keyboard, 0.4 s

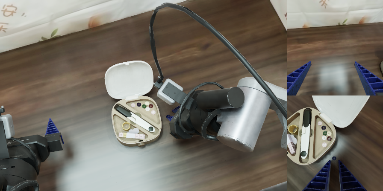R 71 848 269, -45 85 29, 54 0 84, 20. L -260 766 217, -13 57 81, 99 -2 17, 103. Camera 881, 0 94 35, 100 0 0

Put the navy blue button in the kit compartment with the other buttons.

R> d1 f6 s1 q1
